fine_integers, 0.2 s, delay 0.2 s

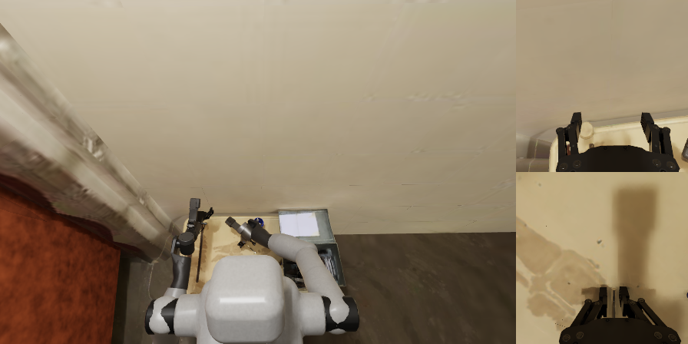R 361 56 12, 8 11 -99, 75 -66 -1, 16. L 474 248 236, 82 -7 -57, -12 -99 -4, 72. Camera -15 -25 1447, 50 0 -87, -1 -100 -1
36148,5586,1243,-28011,-12625,-1868,1580,47414,24788,23569,27618,-1950,14444,7240

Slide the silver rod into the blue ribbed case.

36154,5670,1053,-27990,-12654,-1878,1534,47414,24788,23569,27618,-1950,14444,7240
